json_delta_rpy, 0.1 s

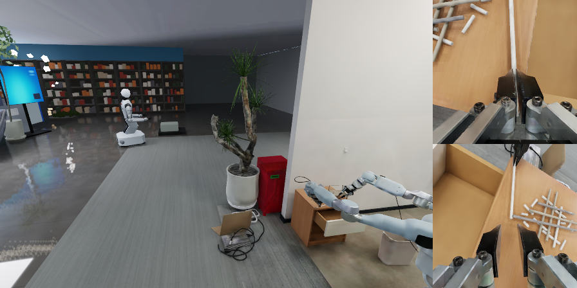R 675 109 459, 16 72 -68, 86 25 46, 18. L 681 282 393, 21 -55 -81, -98 -15 -15, 3. Camera -629 1500 1481, 93 -20 -32, -22 -98 0

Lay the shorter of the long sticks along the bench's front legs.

{"left": {"position": {"x": -1.7, "y": -13.3, "z": 6.8}, "rotation": {"roll": 0.8, "pitch": -3.6, "yaw": 1.4}, "grip": 0.00}}
